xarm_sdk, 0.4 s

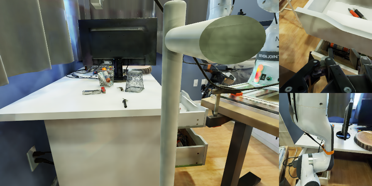R 254 46 -46, -12 73 -68, 99 7 -11, 36. Camera -286 789 250, 84 -45 -31, -48 -88 0
arm.set_servo_cartesian([254.3, 46.4, -46.3, -171.1, -46.7, 87.5])
arm.set_gripper_position(348)

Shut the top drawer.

arm.set_servo_cartesian([259.9, 83.1, -106.1, -159.6, -52.6, 76.6])
arm.set_gripper_position(344)
